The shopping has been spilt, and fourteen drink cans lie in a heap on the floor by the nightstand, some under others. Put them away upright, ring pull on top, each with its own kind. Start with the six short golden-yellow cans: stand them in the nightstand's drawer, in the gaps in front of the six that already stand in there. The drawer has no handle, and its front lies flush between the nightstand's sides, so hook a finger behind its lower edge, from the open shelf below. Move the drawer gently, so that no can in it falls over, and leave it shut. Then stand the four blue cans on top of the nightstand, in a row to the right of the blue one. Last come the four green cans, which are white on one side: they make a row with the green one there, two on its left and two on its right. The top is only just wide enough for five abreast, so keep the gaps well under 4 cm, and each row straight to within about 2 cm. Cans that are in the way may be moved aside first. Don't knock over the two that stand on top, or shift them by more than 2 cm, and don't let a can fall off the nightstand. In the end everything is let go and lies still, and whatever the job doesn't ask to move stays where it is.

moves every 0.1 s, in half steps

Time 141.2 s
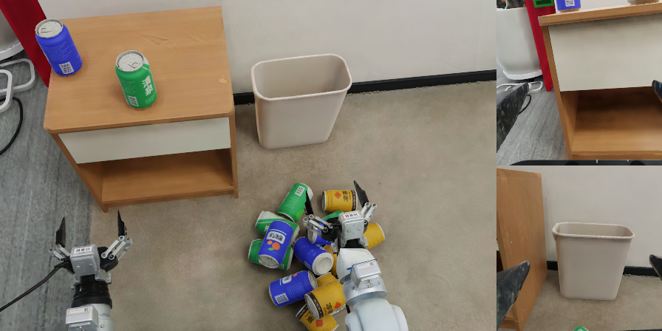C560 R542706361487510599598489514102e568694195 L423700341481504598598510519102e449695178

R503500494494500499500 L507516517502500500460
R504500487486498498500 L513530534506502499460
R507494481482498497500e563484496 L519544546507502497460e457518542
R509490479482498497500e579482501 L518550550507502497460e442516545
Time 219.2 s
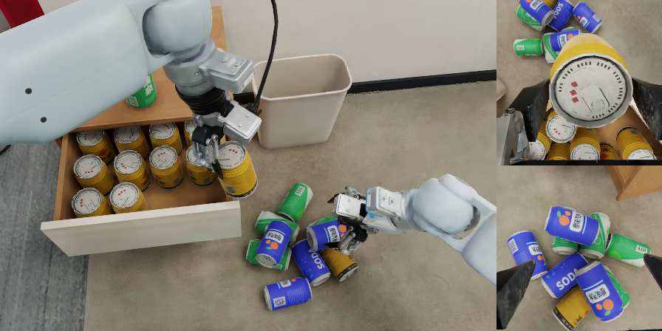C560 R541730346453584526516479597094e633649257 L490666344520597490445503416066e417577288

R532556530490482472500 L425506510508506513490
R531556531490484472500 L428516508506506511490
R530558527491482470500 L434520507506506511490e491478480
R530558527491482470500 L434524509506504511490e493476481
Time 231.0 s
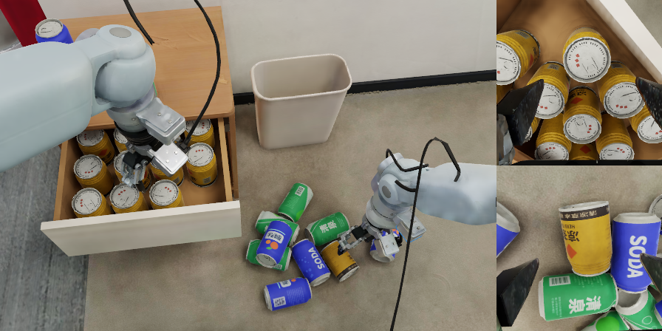C560 R565772344479597491414477455089e607626304 L456685347501600501438501422079e410573281

R499496504e490488509
R499496504e490488509
R499496504
hold
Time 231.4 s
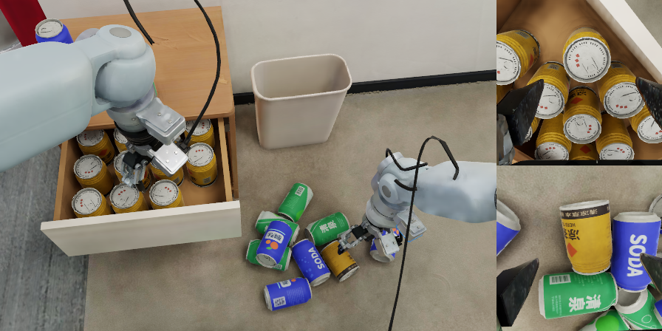C560 R565772345479597491414477454089e606625305 L456685347501600501438501422079e410573281

hold
hold
hold
hold
hold
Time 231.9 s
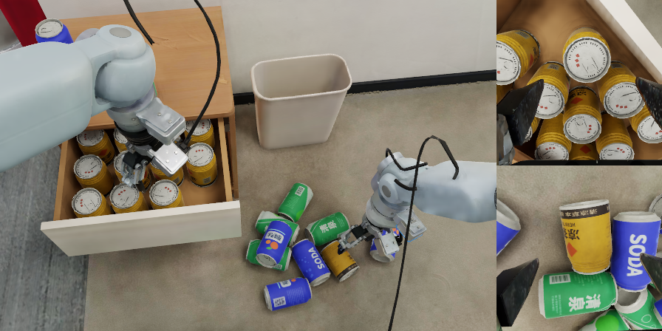C560 R565772345479597491414477454089e605626306 L456685347501600501438501422079e410573281

R494524497500496500495
R491548494500492500495
R492564489500490500500
R496564489500492498500e454536523
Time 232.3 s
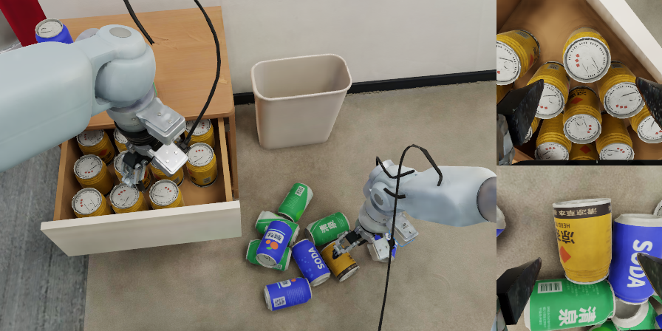C560 R562780344478597491417477450085e601631308 L456685347501600501438501422079e410573281

R497560491498494498500e454534521
R499552492
R505542495
R503534494
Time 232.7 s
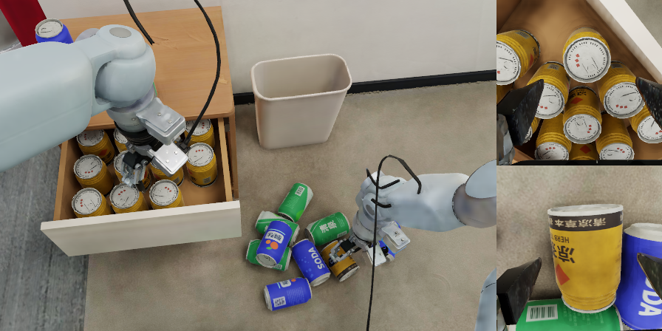C560 R561789343480597490418477448085e594636311 L456685347501600501438501422079e410573281

R498528498
R498524498e479514507
R498520498e478508509
R501518496
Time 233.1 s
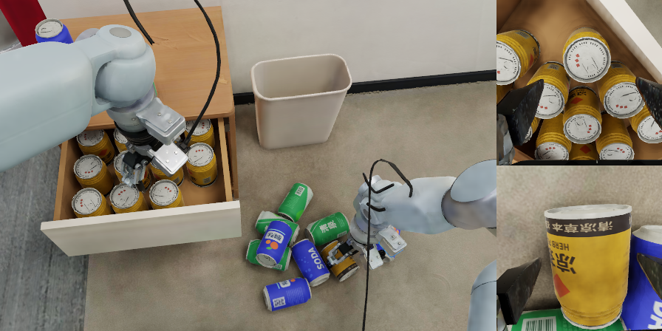C560 R560793343480597490418477448085e591639312 L456685347501600501438501422079e410573281

R499516496
R499516494
R497514493500500502460
R497510495500500502460
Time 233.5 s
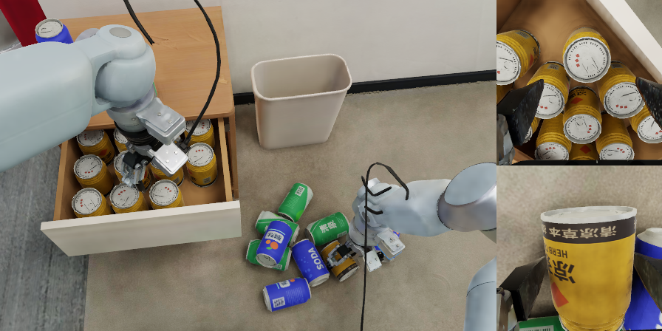C560 R560796342479597490418477448070e590641312 L456685347501600501438501422079e410573281

R500506498500500500460
R500504500500500498460
R500504500500500498460
R500504500500500500460
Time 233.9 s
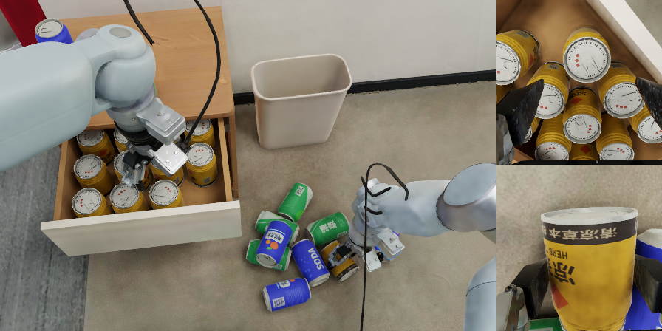C560 R560796342479597490418477448065e589641312 L456685347501600501438501422079e410573281

R500504500
R502504500
R502504500
R500504500
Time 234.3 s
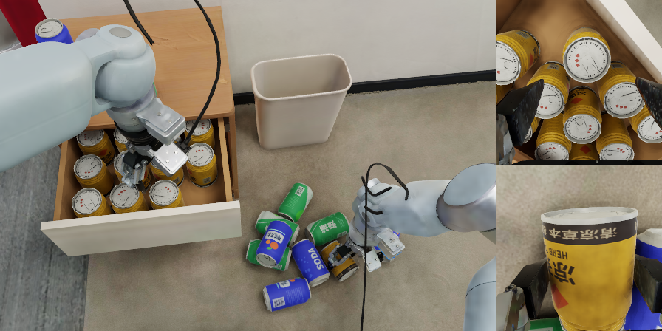C560 R560796342479597490418477448065e590641312 L456685347501600501438501422079e410574282

R502480500 L514502498495494495516
R504454501 L529502497489488490516
R503432505 L533504499487484490512
R503424507 L535504500489484490500
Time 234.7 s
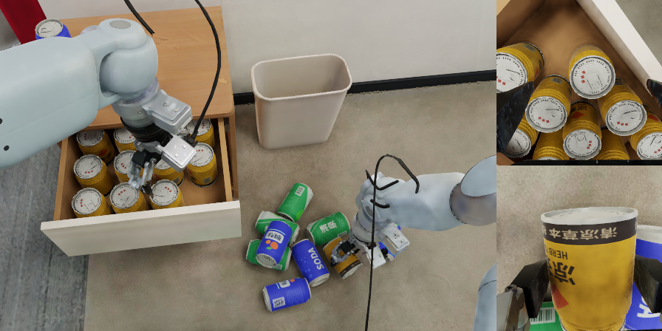C560 R560787342479597490418477448065e594633311 L461685347507600495444500417095e411576284

R499424504 L535504500490484488500
R497424504502496502490 L535504498488484488500
R489426502503492507490e517434497 L533504497488482488500
R486426502503492509490e513434496 L535504498490482488500
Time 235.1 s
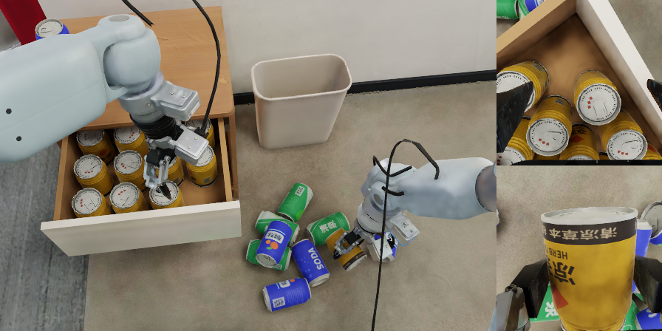C560 R559772342477597490420475445065e599621310 L469686346517598488455497411095e412580287

R480428499502490511490 L535504498490482488500
R476428500504486515490 L535504498488484488500
R466432498505482519490 L535504498488484488500e510514512
R462434500507482519490 L535504498488484488500e508514511
